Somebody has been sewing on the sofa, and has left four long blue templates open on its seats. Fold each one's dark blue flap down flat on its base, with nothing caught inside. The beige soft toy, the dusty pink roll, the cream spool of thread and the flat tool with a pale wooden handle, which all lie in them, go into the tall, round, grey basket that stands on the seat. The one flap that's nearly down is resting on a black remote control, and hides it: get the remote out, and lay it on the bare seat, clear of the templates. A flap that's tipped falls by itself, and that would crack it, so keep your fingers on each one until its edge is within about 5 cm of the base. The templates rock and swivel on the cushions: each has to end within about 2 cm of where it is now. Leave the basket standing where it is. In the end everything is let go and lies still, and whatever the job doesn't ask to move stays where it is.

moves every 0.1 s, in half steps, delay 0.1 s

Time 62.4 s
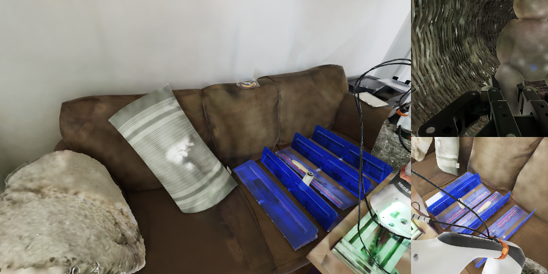C536 R784685487504598521424516437020e721557397

R501526504505502505490
R499522504505502503490
R501516504
R496510499
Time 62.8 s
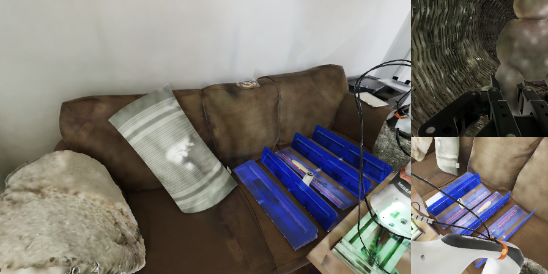C536 R784688487503598521423516438020e720560397

R492508494
R489508490
R489508490505502503528
R489506490505502503528
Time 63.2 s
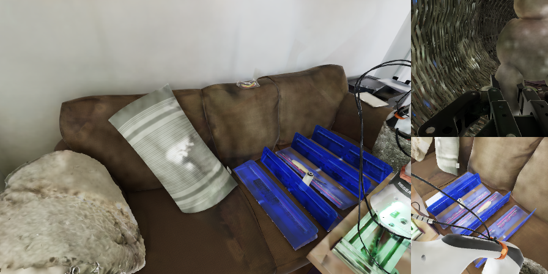C536 R784688487503598521423516438020e720561397

R491504490503502503528
R494502491503502503519
R495500495504502501509
R495498497
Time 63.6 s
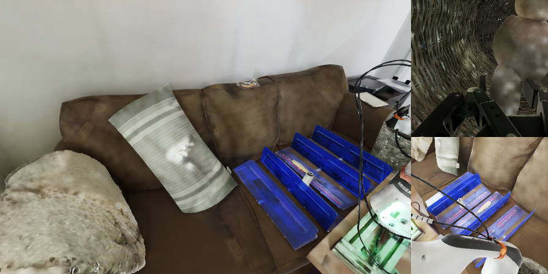C536 R783689486503598521423516438048e721561397

R495498497
R497496497
R498492499
R498492499
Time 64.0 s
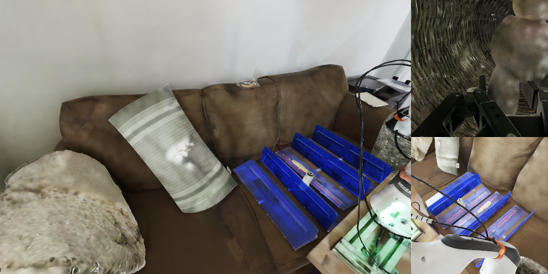C536 R782690486503597523423517439048e721560397

R498492501
R498496501
hold
hold
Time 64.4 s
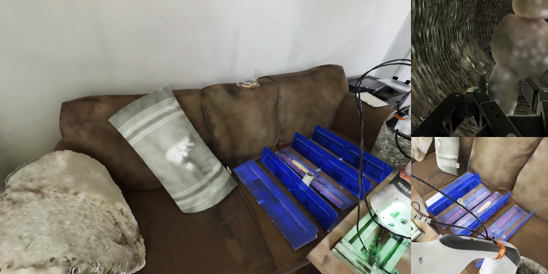C536 R782689486502597523423517439048e721559397

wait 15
R495482489
R488460478
R479418462
R471380448
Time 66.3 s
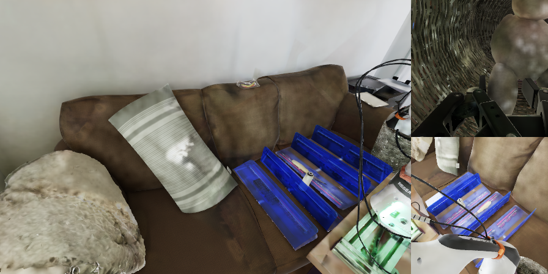C536 R782688485503597524423518439048e722556396

R465350437500500500500
R456334429501502498500
R452374438
R443378434501504496500
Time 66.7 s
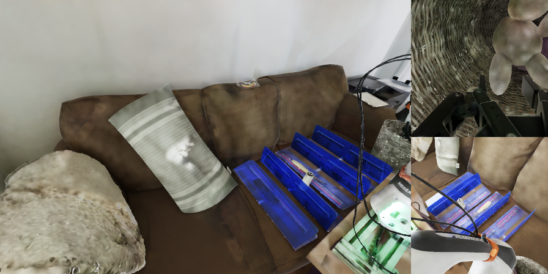C536 R783670481506596526423521439048e723538392

R439376436504506493500
R439362434510508485500
R437350428513508480500
R446384436508506485500
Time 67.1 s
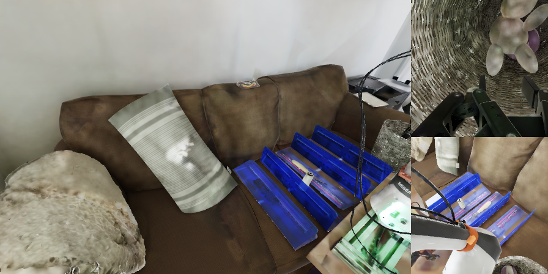C536 R779653475512594531423529443048e719520387

R443394434507506486500
R445398440507508486500
R435404443507506486505
R425410445505504488505
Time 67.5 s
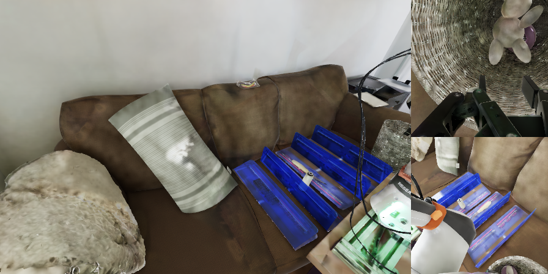C536 R775639469521591536424538447048e712505382

R410424450500502494505
R400436452
R393452454
R389462457496500501500
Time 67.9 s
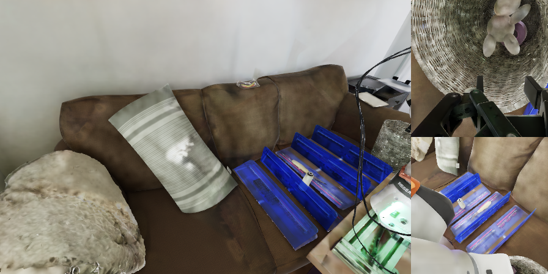C536 R765630463524590536425541449053e703495379

R388476460495500503500
R389484464495500503500
R392492467493500504500
R392498469493500506500
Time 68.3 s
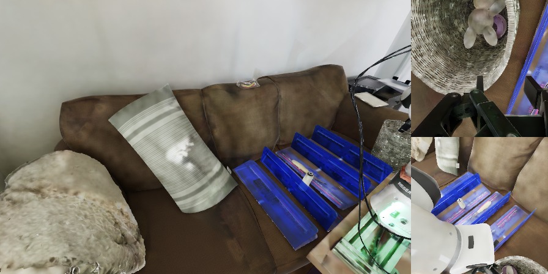C536 R750629458522591534424538447053e694489378

R393502473494498508500
R396506474494498508500
R400510475492500508505
R399512479492500508505
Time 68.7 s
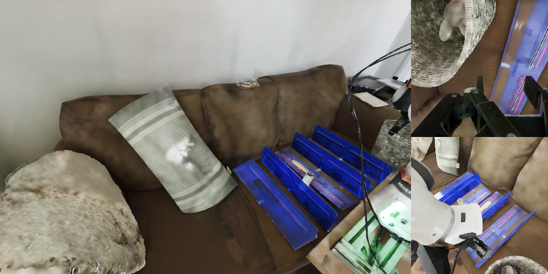C536 R736632454518594530424533444053e689486379

R400514481492500508505
R400516481492498510500
R403518478490498511500
R405518478490498511500
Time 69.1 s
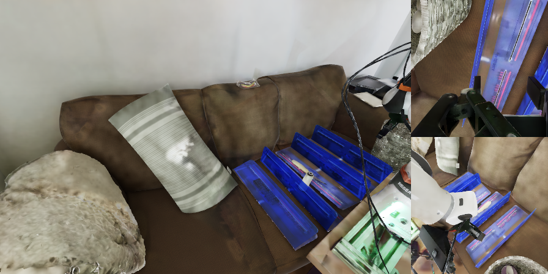C536 R722636452513596527423527442059e685486381

R403518478490498509500
R400520481488498509500
R400522481488498509500
R402524481488500509500
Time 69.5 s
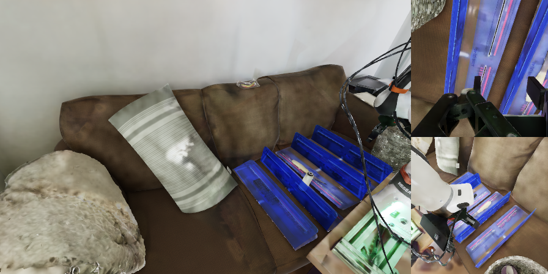C536 R708641449508597522423520439059e682486383

R407526479488500509500
R407528479488500509500
R407532479488500509500
R406534480490500509500
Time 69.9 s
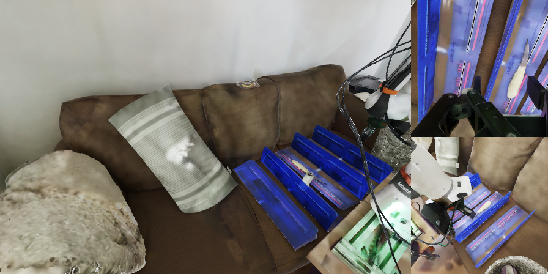C536 R695644446504598517423514438059e678486386

R404538480490498509505
R404538480490498509505
R404538482490500509500
R404538482490500509500
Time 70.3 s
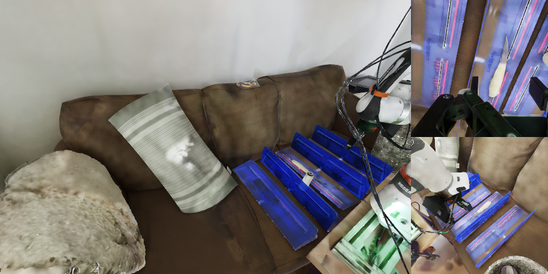C536 R683650442499599512423507436064e675488390

R404540482489500507500
R406540480491500506500
R406542480491500505500
R408544481491500505500
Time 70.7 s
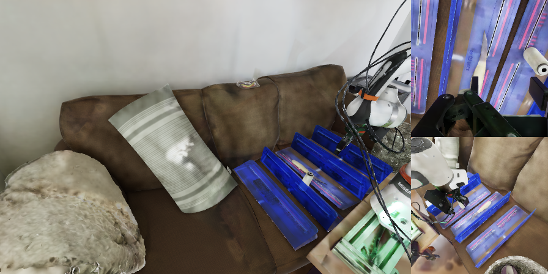C536 R670655439496600506424501435064e671491395

R410548483492500502500
R413550486492502502500
R421556490494502502500
R430558494494502502500
